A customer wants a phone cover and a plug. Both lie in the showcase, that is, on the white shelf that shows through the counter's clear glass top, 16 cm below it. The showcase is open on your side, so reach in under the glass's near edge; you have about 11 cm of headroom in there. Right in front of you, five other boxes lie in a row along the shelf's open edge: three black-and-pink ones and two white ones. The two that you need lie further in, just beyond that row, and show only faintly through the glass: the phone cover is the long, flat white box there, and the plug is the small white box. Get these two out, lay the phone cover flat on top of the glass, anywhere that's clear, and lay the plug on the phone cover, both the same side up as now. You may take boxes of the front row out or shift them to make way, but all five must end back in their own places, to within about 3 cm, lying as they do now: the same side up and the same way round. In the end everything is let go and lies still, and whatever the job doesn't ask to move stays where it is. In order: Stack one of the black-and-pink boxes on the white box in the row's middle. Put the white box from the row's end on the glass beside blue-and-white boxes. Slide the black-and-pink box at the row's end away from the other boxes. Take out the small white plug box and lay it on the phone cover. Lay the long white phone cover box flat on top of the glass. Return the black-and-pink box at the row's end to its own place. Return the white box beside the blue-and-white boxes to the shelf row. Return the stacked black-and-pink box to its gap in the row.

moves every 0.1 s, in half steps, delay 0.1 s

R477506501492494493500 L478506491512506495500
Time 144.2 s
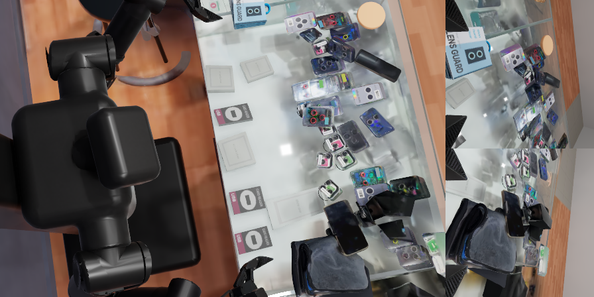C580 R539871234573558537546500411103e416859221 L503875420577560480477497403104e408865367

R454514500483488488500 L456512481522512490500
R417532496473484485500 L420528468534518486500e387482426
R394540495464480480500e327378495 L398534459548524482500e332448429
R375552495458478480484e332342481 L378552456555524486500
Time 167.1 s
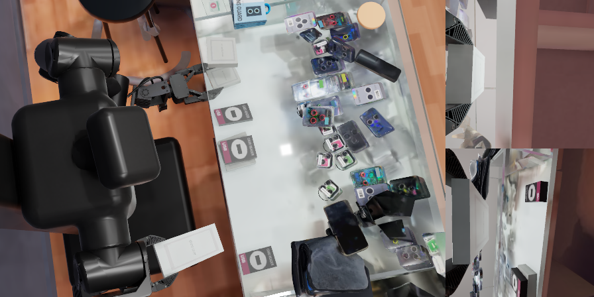C580 R468883247581548533462500593091e448805168 L496935386593520532468500595068e388858373

R611508553508504482490
R615516554508506482490
R616520558506506481490
R613520562506504481490
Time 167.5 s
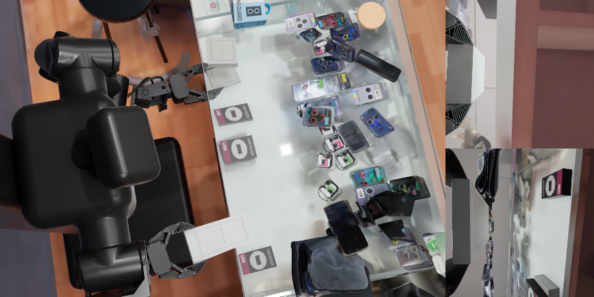C580 R492887258588537531466500594091e448816171 L496935386593520532468500595068e388858373

R599516578506506483490e487594540
R586518591505508485490e482606555
R563516604506510489490
R548516612504510493490
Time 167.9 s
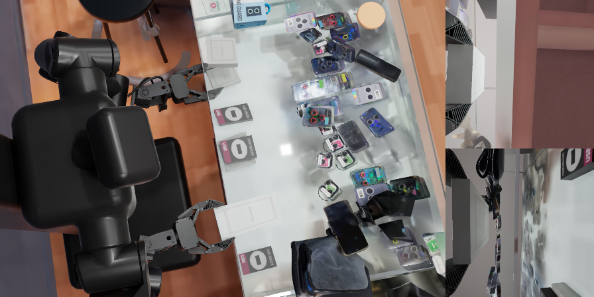C580 R508892276592527528471501596091e447836182 L496935386593520532468500595068e388858373

R543510619504510493490
R542512619502510492490
R540510618502510492490
R538512617504510493490
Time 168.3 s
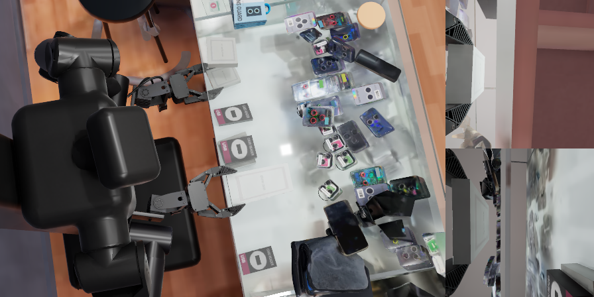C580 R515894296595523523476501597091e446853200 L496935386593520532468500595068e388858373

R533516593504508495490
R528520568
R521530534
R517536514
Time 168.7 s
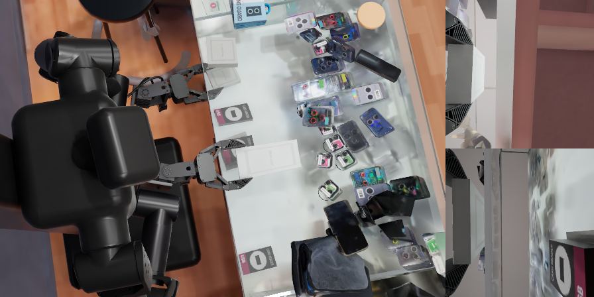C580 R520898313596520519481500598091e447862218 L496935386593520532468500595068e388858373

R508526501
R504506501
R503498503
hold
